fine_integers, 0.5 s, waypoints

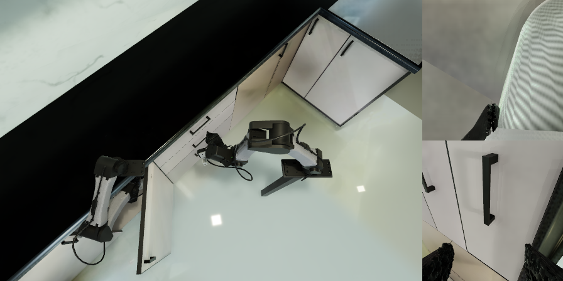R 169 15 334, 75 39 -54, 39 40 83, 60. L 75 457 67, 58 28 -77, -44 90 0, 3. Camera -234 20 1358, 36 0 -93, 0 -100 0
16886,1460,33427,10303,21098,10343,5956,7472,45714,6717,-5528,23945,1938,297

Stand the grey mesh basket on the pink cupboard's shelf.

16888,1439,33401,10304,21097,10338,5996,7204,46143,6942,-5561,23911,2281,0
